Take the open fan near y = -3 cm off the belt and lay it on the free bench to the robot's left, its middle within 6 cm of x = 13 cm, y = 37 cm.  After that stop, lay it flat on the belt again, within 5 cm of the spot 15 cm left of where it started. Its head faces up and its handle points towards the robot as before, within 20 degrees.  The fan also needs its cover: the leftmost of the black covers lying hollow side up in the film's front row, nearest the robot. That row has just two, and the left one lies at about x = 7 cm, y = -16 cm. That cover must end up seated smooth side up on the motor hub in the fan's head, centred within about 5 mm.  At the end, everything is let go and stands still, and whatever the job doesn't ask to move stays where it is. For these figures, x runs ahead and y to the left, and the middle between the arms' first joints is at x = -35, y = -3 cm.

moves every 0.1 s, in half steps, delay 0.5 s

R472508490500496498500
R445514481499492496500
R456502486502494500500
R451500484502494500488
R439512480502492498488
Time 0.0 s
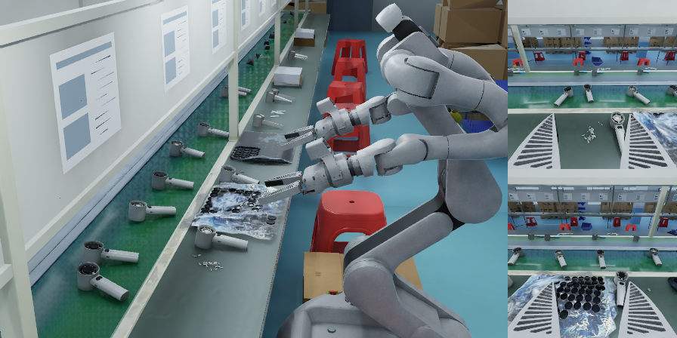C520 R524661760409539510511500599119e680611720 L503660630409539512514502599119e666607609

R426510478502490498495
R449504485500494500500
R447504483500494500493
R438514478501490496493
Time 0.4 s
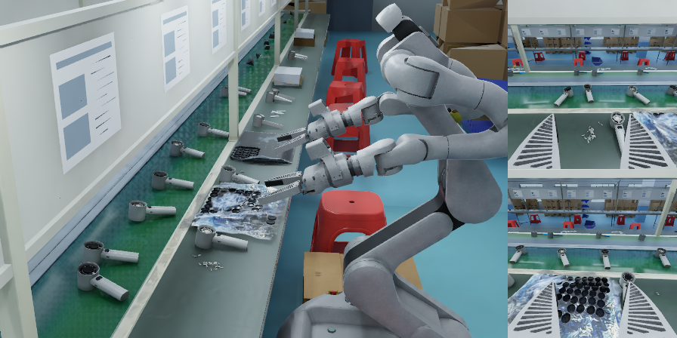C520 R516664757410542506506500600112e674622724 L503660630409539512514502599119e666607609

R428512477502490498500
R447504481500492500500
R447506481500492498493
R438512476499490496493
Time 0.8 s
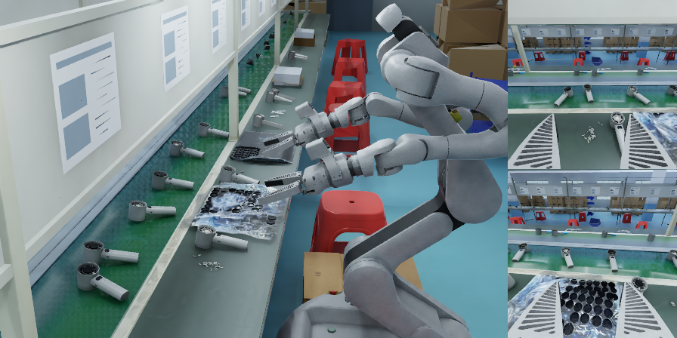C520 R505666753410544502502500600103e663635729 L503660630409539512514502599119e666607609

R427510472500488498500
R449504479500492500500
R449506479500492498492
R440514472499490496492
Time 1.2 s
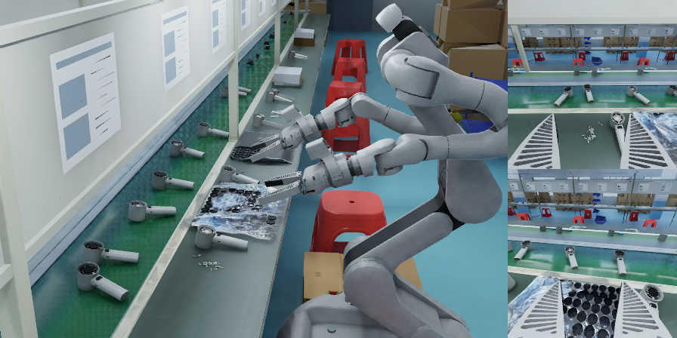C520 R494669751412546497496499600095e650646734 L503660630409539512514502599119e666607609

R427512472499490496500
R449504479500492498500
R449504479500492500492
R440514472500490498492
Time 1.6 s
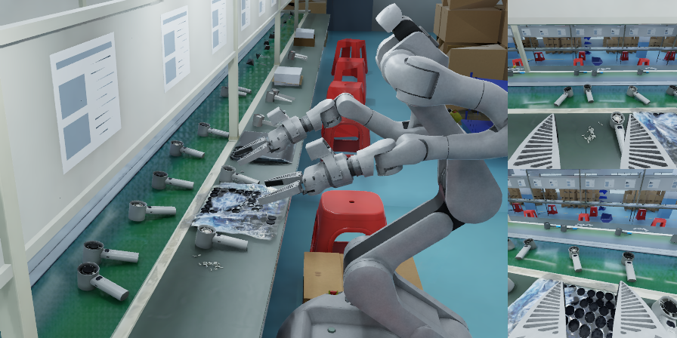C520 R481673746413549492490499599086e634653739 L503660630409539512514502599119e666607609

R429512471501488496500
R451504480500492498500
R451504480500492498493
R440514472499490496493
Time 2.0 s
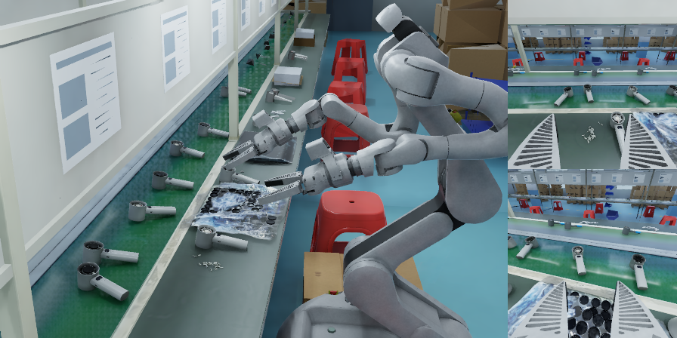C520 R471675743415550488485499599080e622656742 L503660630409539512514502599119e666607609

R430512473499490496500
R451504482500494498500
R451508480500492500494
R442520474500490498494e442490518
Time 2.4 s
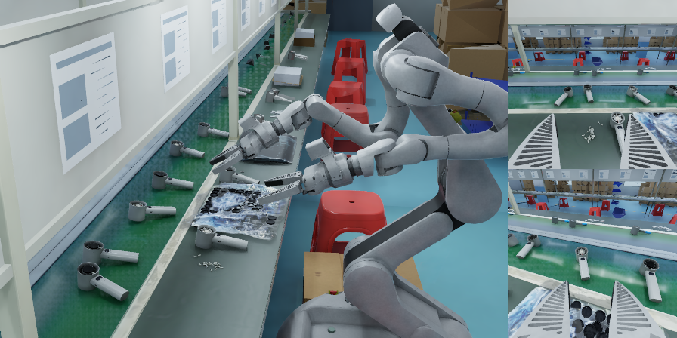C520 R460678739417553483479499598072e609657745 L503660630409539512514502599119e666607609

R432520475499490496500
R450508489
R451508484500494500500
R444524475500492498500
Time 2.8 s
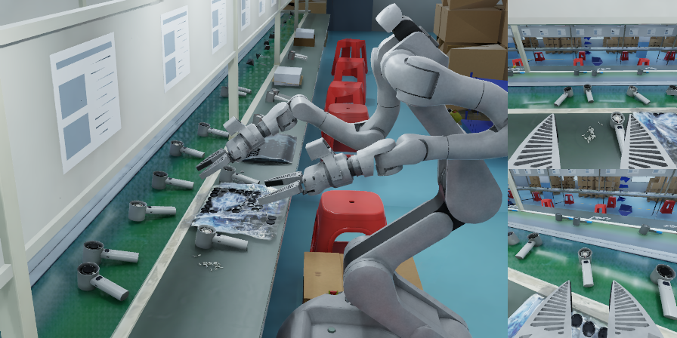C520 R449682735419555479474499597065e597656747 L503660630409539512514502599119e666607609

R438524478502492498500
R453512484500494500500
R460510489500494500493
R464516487502494500493
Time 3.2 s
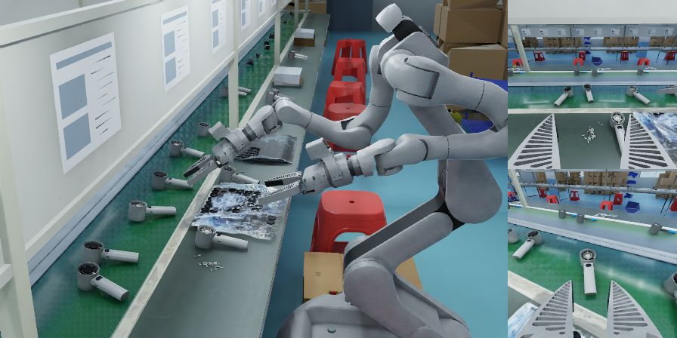C520 R438688731422557474469500595062e586654749 L503660630409539512514502599119e666607609

R466512490
R473510492500498500500
R479508491
R483506490500496500500
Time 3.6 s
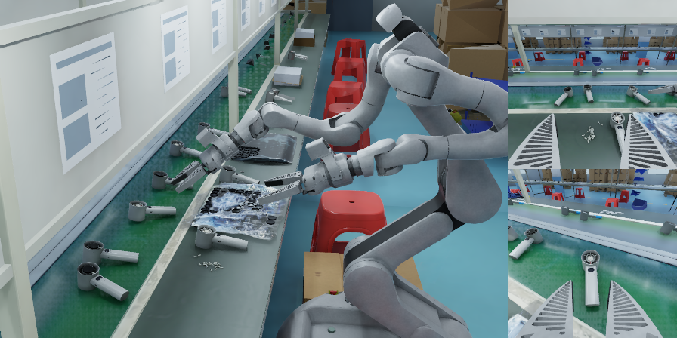C520 R429692728424558471465500594057e578651749 L503660630409539512514502599119e666607609

R487504492
R487502496
R489504495
R489504493
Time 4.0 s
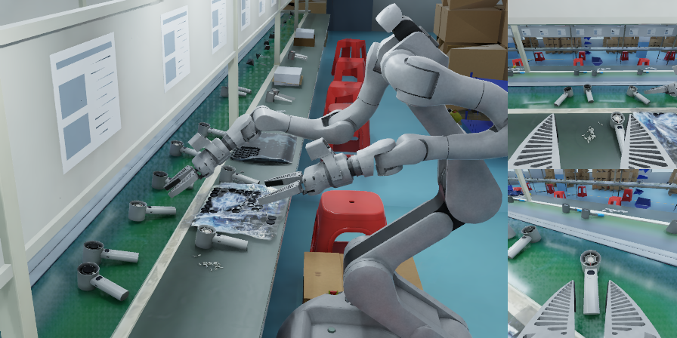C520 R424695727425559470464501593055e573649748 L503660630409539512514502599119e666607609

R489504493502496500500
R491500493
R494498499
hold
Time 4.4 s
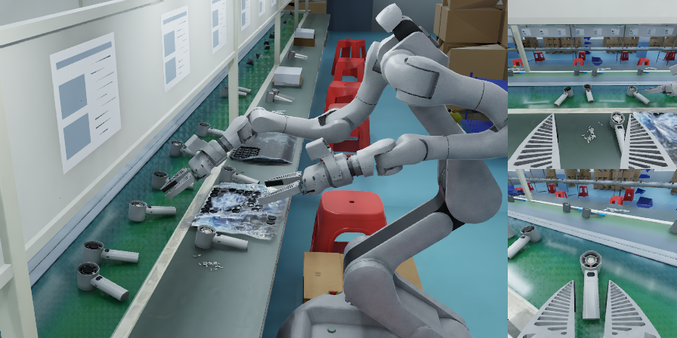C520 R422697726425559470463501593055e571648748 L503660630409539512514502599119e666607609

hold
hold
hold
hold
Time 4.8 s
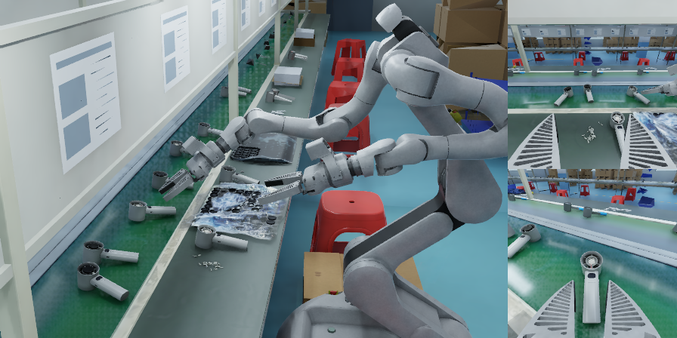C520 R421697725426559469462500592055e569647748 L503660630409539512514502599119e666607609

hold
R487520496
R477542491
R474546487
R474542489
R481532495
R488522498
R492516499
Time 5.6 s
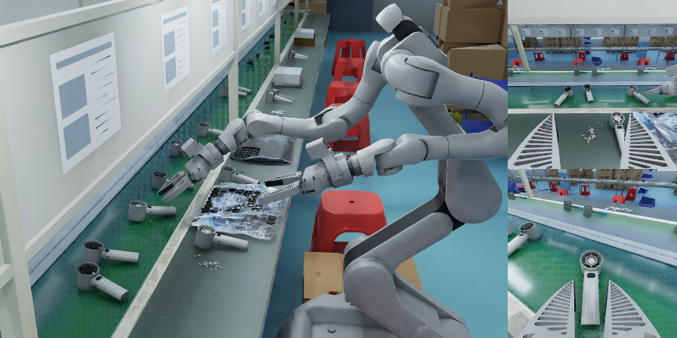C520 R418703724426559469461500592055e567646746 L503660630409539512514502599119e666607609

R496512501
R496508503
R498506502
R498502500500502500494
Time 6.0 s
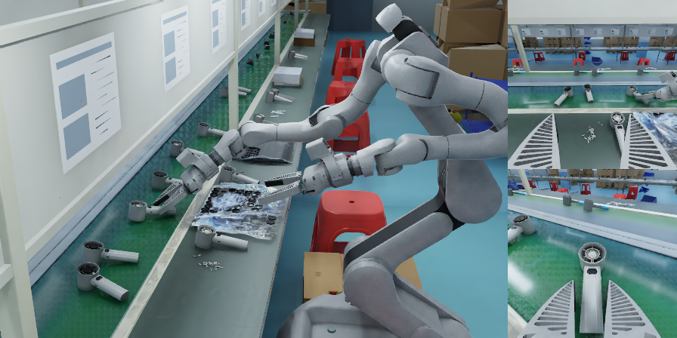C520 R415709723426559468461500592055e564644744 L503660630409539512514502599119e666607609

R498500500500502500494
R500500502500500500488
R500500502500500500488
R500502502500500500488
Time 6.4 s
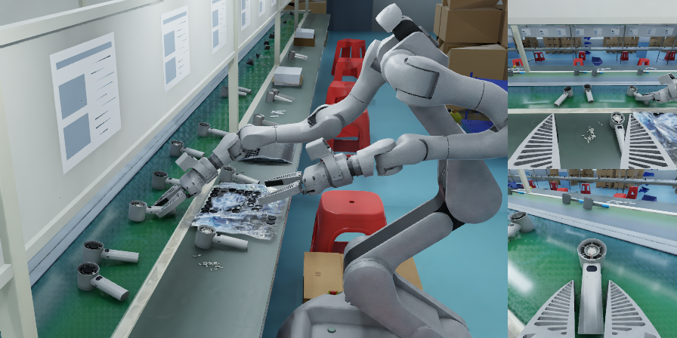C520 R415711723426559469461500592055e563643743 L503660630409539512514502599119e666607609

R500500500500500500488
R500500500500500500488
R500500500500500500494
R500500500500500500494
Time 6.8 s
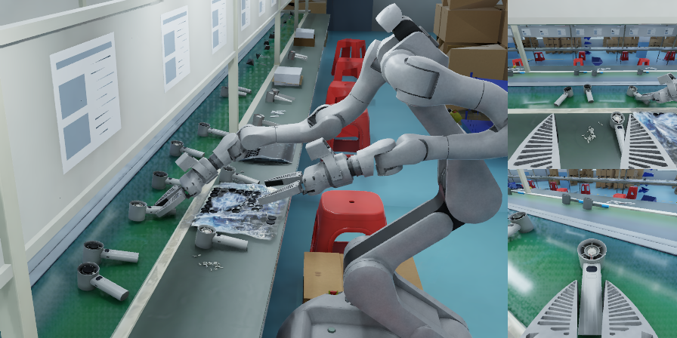C520 R415711723426559469461500592038e563643743 L503660630409539512514502599119e666607609

R507482495500500500494
R513466490500500500504
R521452489
R527444490
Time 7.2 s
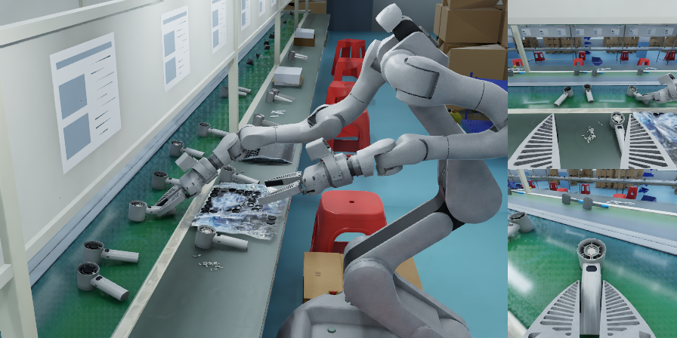C520 R415711723426559469461500592035e563644743 L503660630409539512514502599119e666607609

R529440488
R528442486
R517468494
R506492501
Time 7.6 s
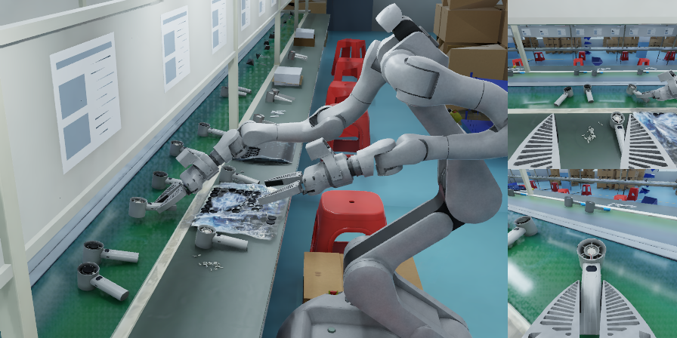C520 R417704720426559468460499592035e566645744 L503660630409539512514502599119e666607609

R503502506
R501500504
hold
hold
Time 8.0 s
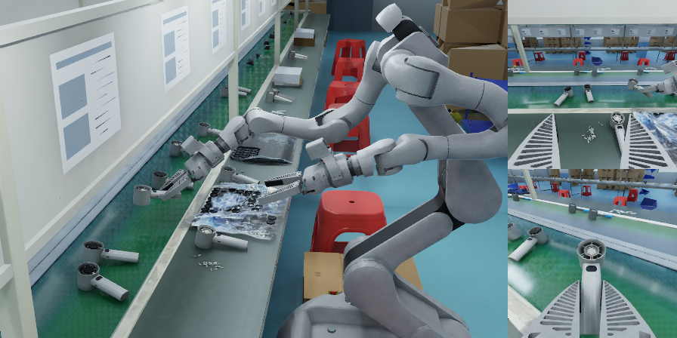C520 R421693717426559469460499592035e569647744 L503660630409539512514502599119e666607609

hold
R511482478 L497492490500506502500
R520462457 L494482483500512502500
R515472464 L494488489502510502500
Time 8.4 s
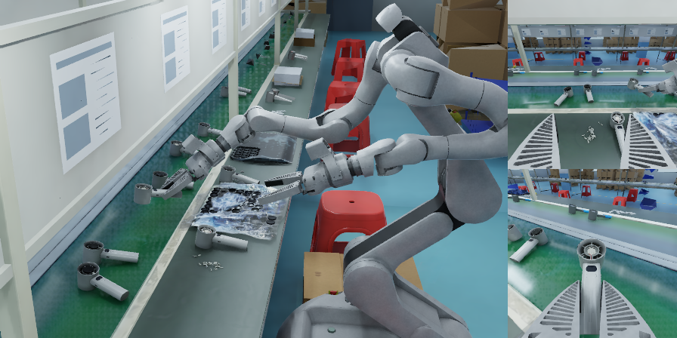C520 R422694718426559469461500592035e570648744 L503660630409539512514502599119e666607608

R518484457 L495486491502510502487
R526484442 L493482481502514502487
R530478427 L491480479502516502500e487504463
R522486453 L494488487500512502500e487500467
R522496451500496502500 L494488489500514502491
R526502440 L491478481502516502491
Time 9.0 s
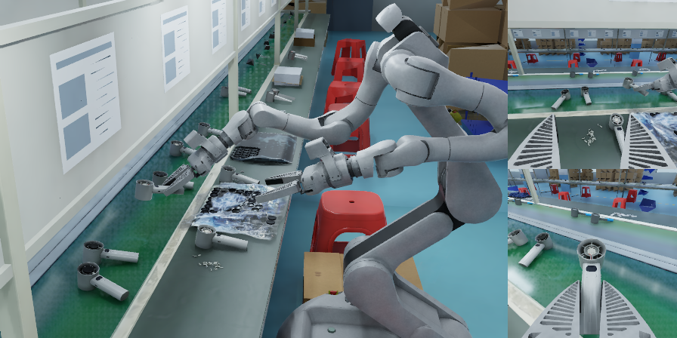C520 R425687710425559469462500592035e572649740 L502656626409537520523501597108e665607605

R532502427 L489478477502518502500
R524500450 L492486487500512502500
R524500450500496500500 L492486485500512502491
R526500440 L493480479502516502491
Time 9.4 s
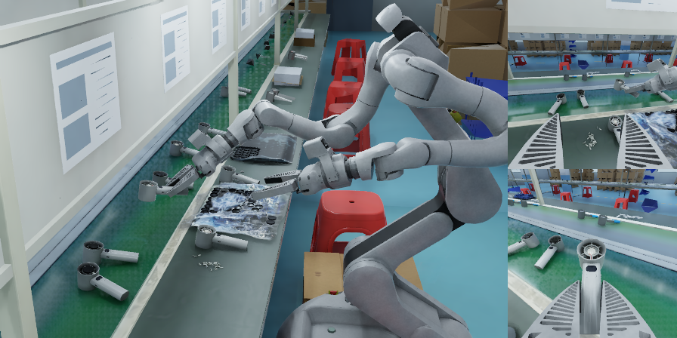C520 R430685701426559468461500592035e574650736 L501652623411536529531501595100e663607600

R531500429502496502500 L491480477502518502500
R522500451 L492486485502512502500
R522500451 L492486483502512502490
R526500440500498502500 L493478479503516504490
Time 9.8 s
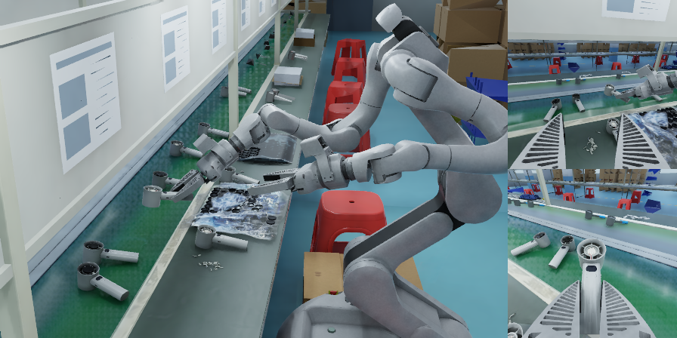C520 R435685688426558467460500591035e579651730 L499648619415534539542500591088e659609593

R534500425 L489476475501518504500
R522498451500498502500 L490480483500512502500e473494465
R521496449500496502500 L492480483501512504491
R524496442 L493478479501516504491
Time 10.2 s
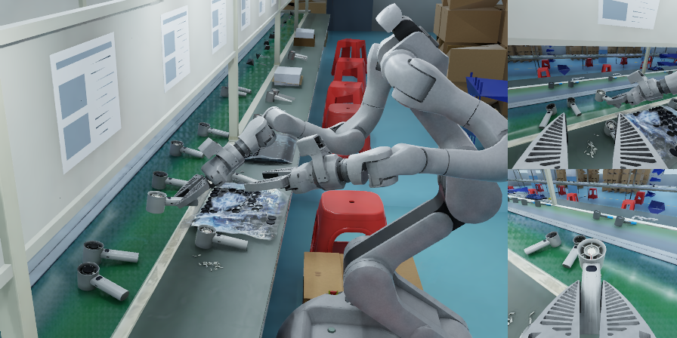C520 R440685677426558466458500591035e582651725 L497644615419532549551499586078e654609586

R530496427 L489474475503518504500
R519498449500498502500 L490478483501512504500
R521498449e508498487 L489478481501512504491
R524498442502496502500 L491474479503516504491
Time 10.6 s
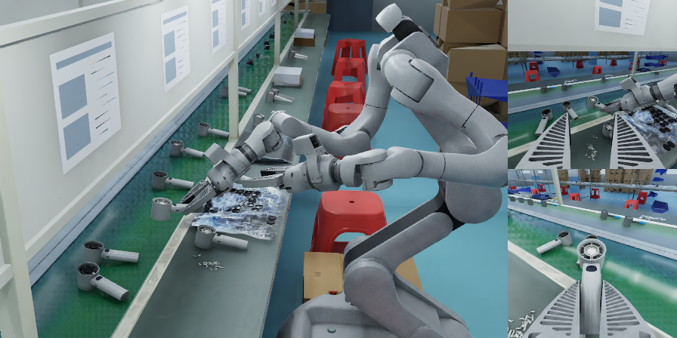C520 R445686668426558465457500590035e586651720 L496641612423531556559500581070e648609579

R532498425 L488472473501518504500
R521498449 L491478481501512504500e463476467
R521498449 L490478483501512504490e463468467
R524498440500498502500 L493480477500516502490
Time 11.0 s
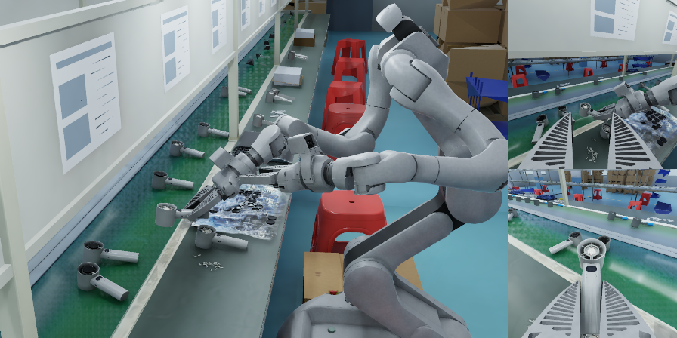C520 R450685655426558465456499590035e589650715 L495637607430529565568500573058e640608572

R532496425500496502500e510494483 L492476473500518502500
R520496451e501498494 L491478481501512504500
R518494451500496502500 L493488493e481466482
R522492438 L496494501e494460487
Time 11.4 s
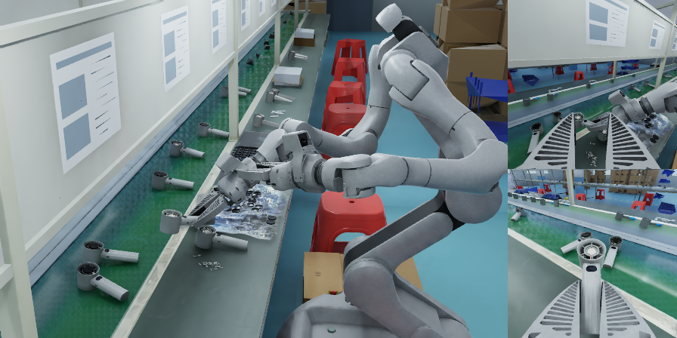C520 R455685644427558463454499589035e591649711 L493632603437527573575500566048e631605566

R528492426501496504500 L502508500
R521494449 L502504500
R520502451e497496494
R524508440500498502500e495494493 Le497470492
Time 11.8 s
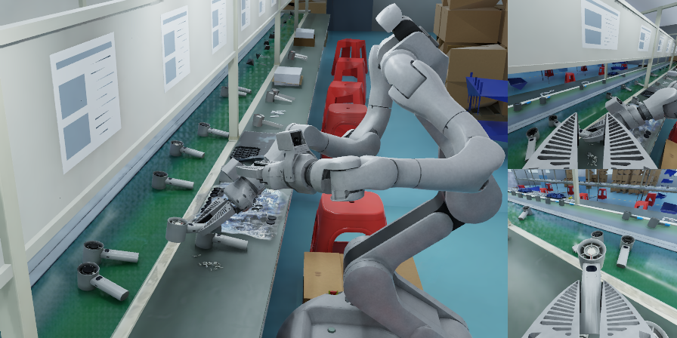C520 R460686635427558463453498588035e593648708 L492628601441525577580502561046e626602562

R523508434 Le497464490
R512500458 L502508498
R512520468
R512546468e493502507
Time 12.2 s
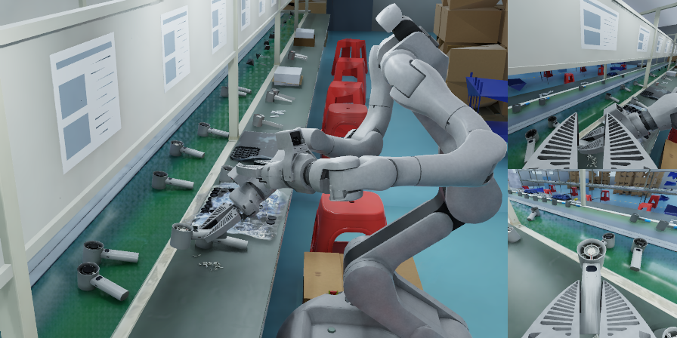C520 R465686623427557462452498588035e594646704 L492629601442526577580501560046e625597560

R514548470500498502500e487504510 Le495470493
R500548484 Le495466493
R500556484
R504542485
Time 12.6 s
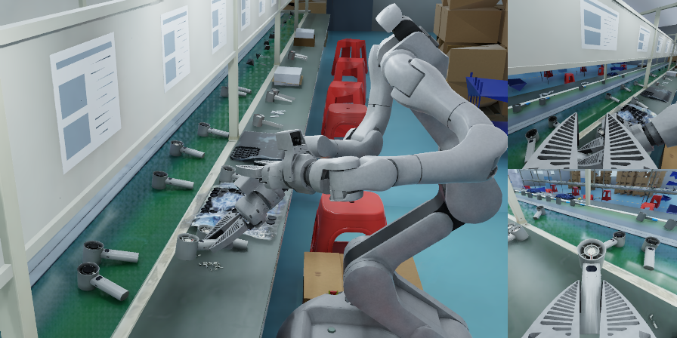C520 R469689614428557461452498587035e594644702 L492629601441525577580502560046e625594559

R500524488
R499524490e481502509
R499522492e480502513 Le495472495
R488512504 Le493470493
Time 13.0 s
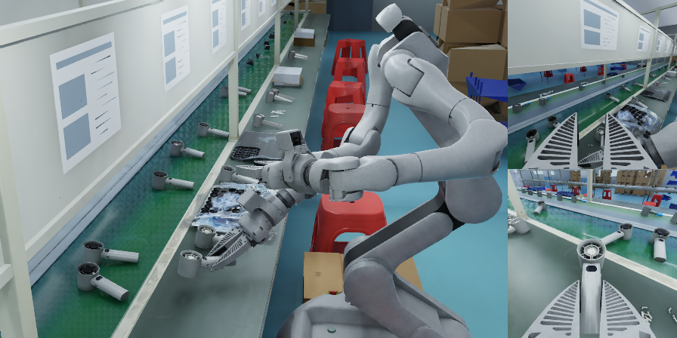C520 R471703610428557461452498588035e593645703 L492629601442526577580501560046e624591559

R492504499 L502506502
R497502494
R499500494500498502517
R501498494502496502517e489502508
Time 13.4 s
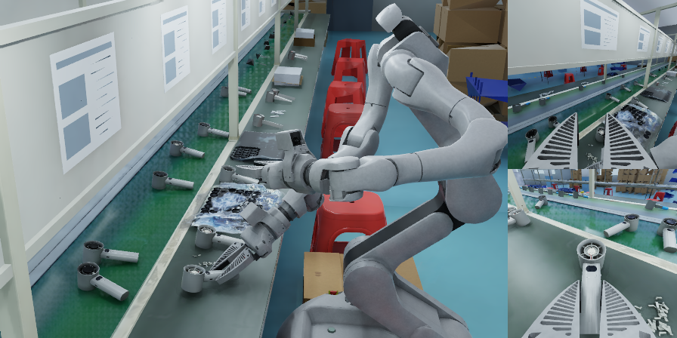C520 R472709609428557460451499587035e591644703 L491628600441525577580502561046e624590559

R501496494502496502511e491502507
R494494501
hold
hold
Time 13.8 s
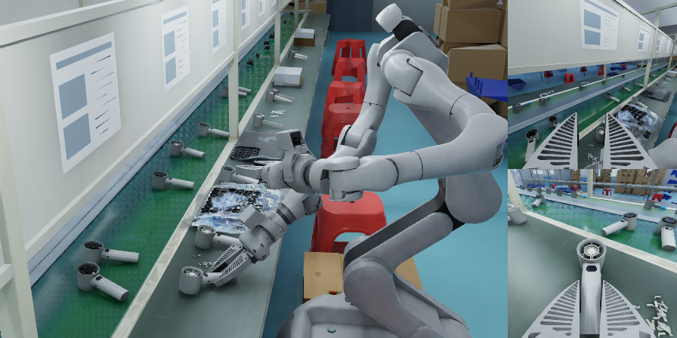C520 R471710609427556461452498588040e590644704 L492629601441526577580501560046e623588558

hold
R500470498
R502448498
R500460500 Le495482497
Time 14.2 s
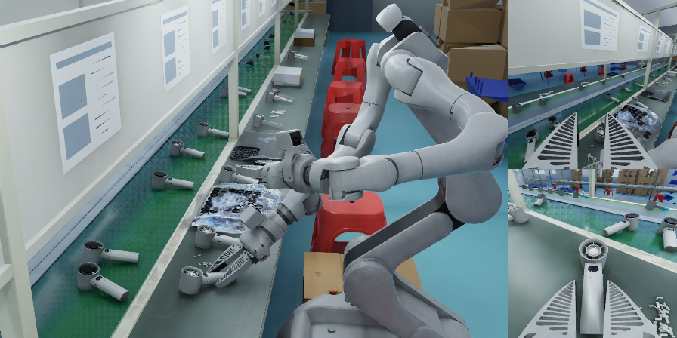C520 R471710609428556460451498587050e589644704 L492629601441526577580501560046e623587558

R501472504 Le495480497
R503470506e488504514 L502504502
R502470502e484504514
R496472503
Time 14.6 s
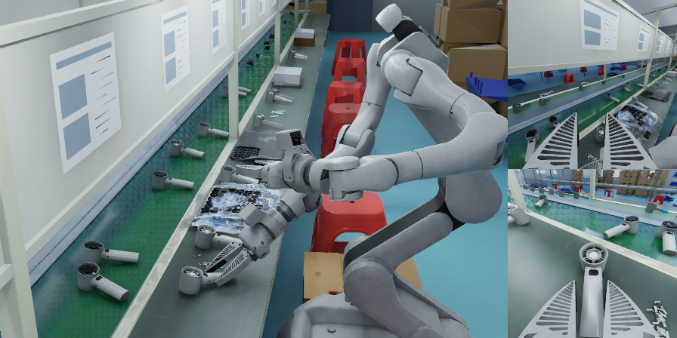C520 R471704608427556460450496586050e589645705 L492629601441525577580501560046e623587558

R498476500
R502482500 Le494480497
R502486500 Le494478497
R500488502 L502506500
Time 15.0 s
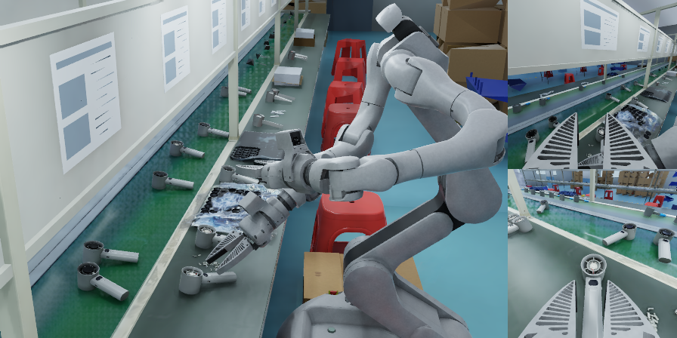C520 R471697608427556460450497587050e588645706 L492629601441526577580502560046e623585557

R498490502e484500512
R498490502e480500513
R494486503
R498488500
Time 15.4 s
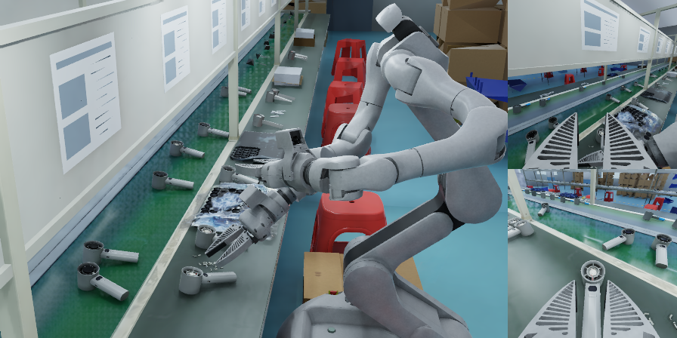C520 R471693608427556460450496586050e586645708 L492629601441526577580501560046e622583557

R502496498 Le494484497
Le496486499
hold
hold
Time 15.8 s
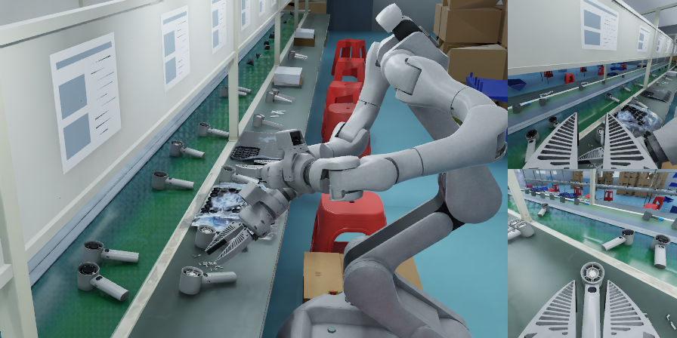C520 R471692609427556460450497587050e585645708 L492629601441526577580502560046e622582557

hold
R505494525
R509484553
R512486571
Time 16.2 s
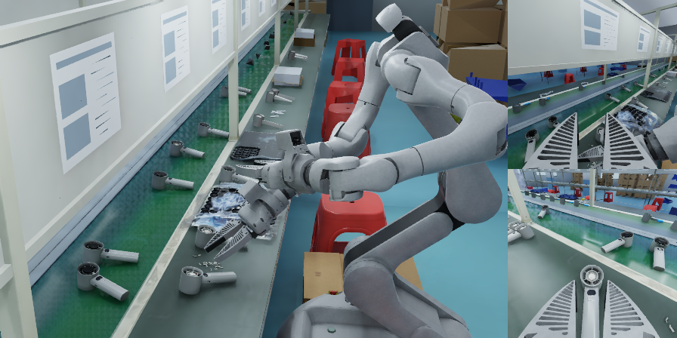C520 R471691609427556460450497587050e584645709 L492629601441525577580501560046e621581557

R512492575501498496500
R513494577501496496500
R506496548
R512502545501494496500
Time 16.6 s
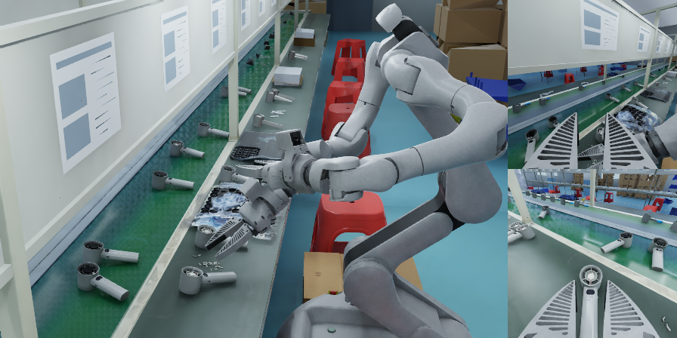C520 R472688613427556460450497586050e585647713 L492629601441526577580501560046e621581557

R516498558503488494500
R514496575505486493500
R508498547504492497500
R507500550506490497500
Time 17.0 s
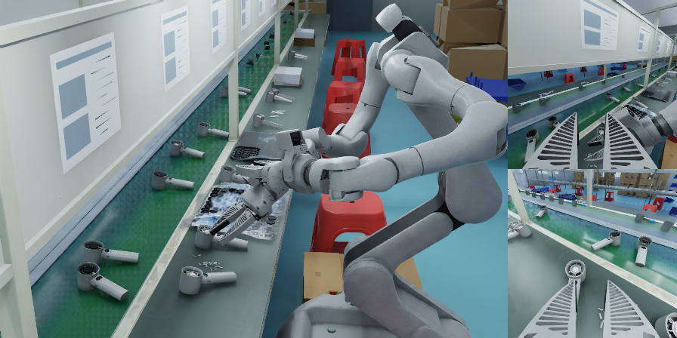C520 R474686627429557459448497585050e586652725 L492629601441526577580501560046e621581557

R516500560507482491500
R511498577507482493500
R505498548506488497500
R505500550505488495495
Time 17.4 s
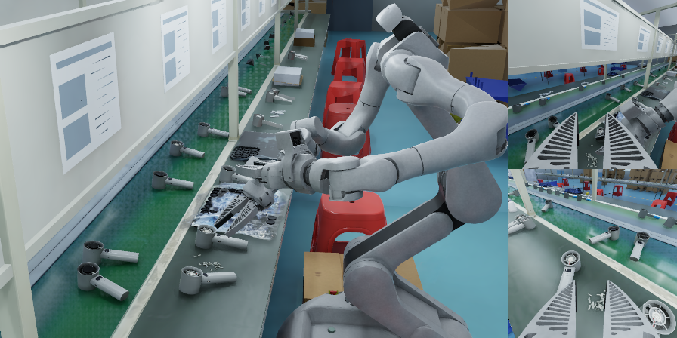C520 R476685637434561456442497582050e584653733 L492629601441525577580501560046e621581557

R512498561507482491495e455472585
R511500579509480493500e448460604
R496496557508488499500
R503500552508488497500
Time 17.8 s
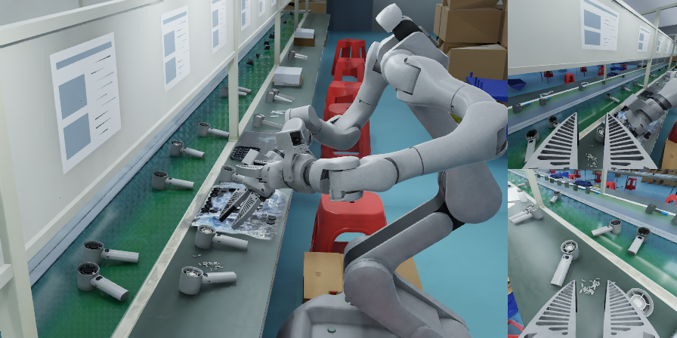C520 R480686648444566450432497573050e579651747 L492629601441525577580501560046e621581557

R516502558509482493500
R513504577513482492500e460436590
R505502550507490495500e467446569
R489494556510492499500
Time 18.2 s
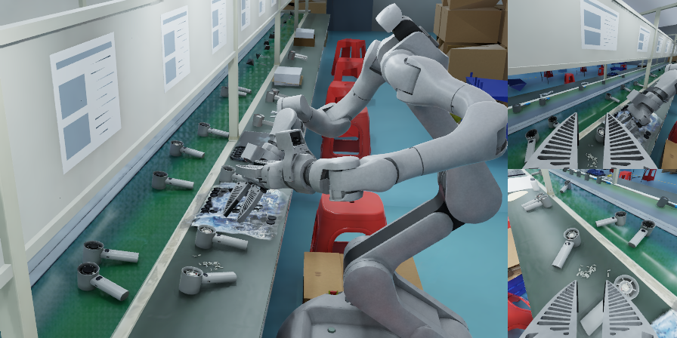C520 R481686659452571448425497566046e572646760 L492629601441525577580501560046e621581557

R507504564513486494500
R510506575515484492500
R499502553510492497500e480446545
R497504553512492496500e477446537
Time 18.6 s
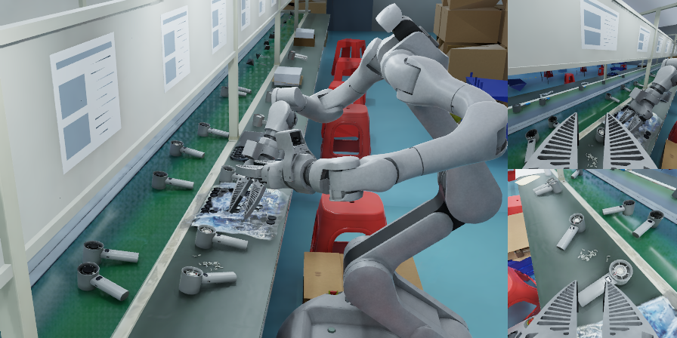C520 R485687669462576448418498557046e567638772 L492629601441525577580501560046e621581557

R499504565515488494500
R498504575520488495500
R500510577522488495500
R504514574523488493500e472442518
